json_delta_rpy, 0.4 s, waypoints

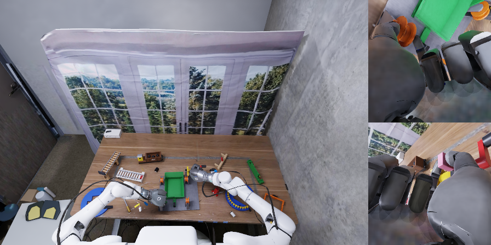R 579 -116 153, 96 5 -26, 5 -100 -3, 9, tips -66 -153 222, -66 -169 224, -35 -148 128, -15 -150 123, 1 -156 117. L 380 115 77, 49 1 -87, 5 -100 2, 27, tips -57 152 220, -56 186 220, -27 155 120, -5 155 118, 13 161 109. Camera -129 -55 1312, 70 1 -71, 1 -100 -1

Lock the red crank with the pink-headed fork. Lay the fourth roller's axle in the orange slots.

{"right": {"position": {"x": 0.1, "y": -1.2, "z": -12.7}, "rotation": {"roll": -0.2, "pitch": 0.1, "yaw": -0.2}, "grip": 0.00, "thumb": {"thumb_x": -0.1, "thumb_y": 0.3, "thumb_z": 0.2}, "index": {"index_x": 0.2, "index_y": 0.4, "index_z": -0.2}, "middle": {"middle_x": 0.0, "middle_y": -0.1, "middle_z": -0.1}}, "left": {"grip": 0.31, "thumb": {"thumb_x": 0.3, "thumb_y": 0.6, "thumb_z": -0.2}, "index": {"index_x": 0.2, "index_y": -0.5, "index_z": -0.1}, "middle": {"middle_x": 0.0, "middle_y": 0.0, "middle_z": 0.1}, "little": {"little_x": 0.0, "little_y": 0.1, "little_z": -0.1}}}
